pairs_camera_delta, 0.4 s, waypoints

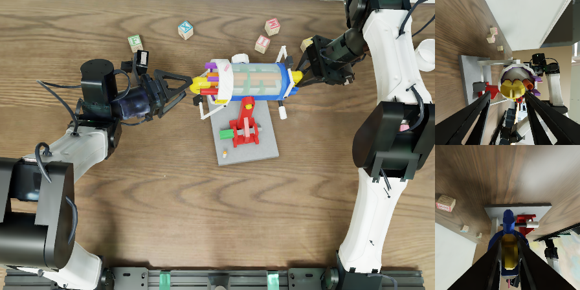R 187 -149 822, -57 34 75, 16 94 -31, 22. L -72 -122 772, 86 -32 40, 30 -31 -90, 55. Camera 856, 4 -31 -95

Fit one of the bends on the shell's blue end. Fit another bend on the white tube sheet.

R: position x=+0 y=+0 z=+0 rotation rx=+0.0 ry=+0.0 rz=+0.0 grip=-22 | L: position x=-11 y=+12 z=-6 rotation rx=+13.1 ry=-5.5 rz=+10.6
